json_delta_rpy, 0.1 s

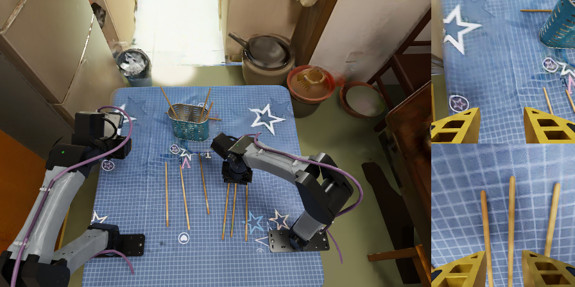R 205 -105 46, 0 2 -100, -15 -99 -2, 25. L 284 267 208, 60 -9 -80, -15 -99 0, 33. Camera -110 -19 920, 47 -2 -88, -3 -100 1

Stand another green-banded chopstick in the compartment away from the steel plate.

{"right": {"position": {"x": -1.3, "y": -0.9, "z": -2.6}, "rotation": {"roll": -0.2, "pitch": 0.2, "yaw": 0.0}}}
